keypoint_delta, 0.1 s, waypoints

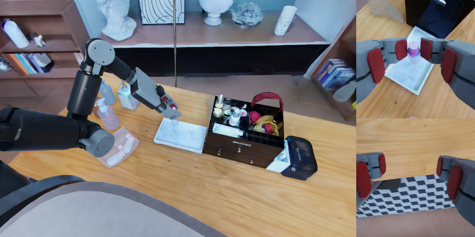R 539 509 24, 0 100 -2, 87 -1 -49, 104. L -10 604 509, 58 81 9, 21 -4 -98, 20. Base. Head 27 52. Camera 790, -1 79 62, 100 1 0

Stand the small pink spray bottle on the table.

R500500500496501503503501498 L387568550500500532478501533 B500500501 E498499
